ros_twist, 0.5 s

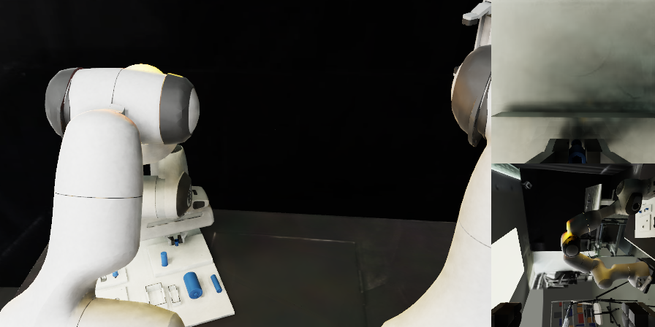R 401 -310 615, -40 91 -10, 4 -10 -99, 78. L 541 248 38, 1 1 -100, 38 -93 0, 11. Camera -387 31 880, 84 3 -54, 4 -100 0

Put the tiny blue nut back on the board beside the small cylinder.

right_twist: {linear: {x: 0.000, y: 0.000, z: 0.000}, angular: {x: 0.00, y: 0.00, z: 0.00}}
right_gripper: {position: 0.078}
left_twist: {linear: {x: 0.001, y: 0.000, z: -0.001}, angular: {x: 0.00, y: 0.01, z: 0.00}}
left_gripper: {position: 0.000}
